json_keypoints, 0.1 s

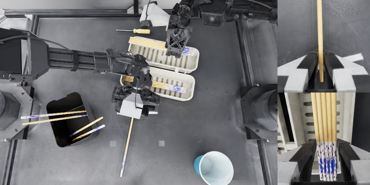R 222 -125 94, 0 1 -100, 97 -24 0, 27. L -11 14 20, -50 12 -86, 21 98 1, 3. Camera -123 -4 691, 28 0 -96, 0 -100 0
{"right": {"points": [221.4, -126.5, 214.0, 199.1, -119.9, 94.0, 244.3, -131.0, 94.0]}, "left": {"points": [49.8, -0.5, 123.2, -8.2, 24.7, 20.6, -12.9, 2.6, 20.2]}}

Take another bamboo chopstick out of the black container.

{"right": {"points": [221.4, -126.6, 214.0, 202.0, -120.6, 94.0, 241.4, -130.4, 94.0]}, "left": {"points": [51.0, 0.6, 124.9, -8.5, 22.7, 22.6, -12.4, 3.1, 22.6]}}
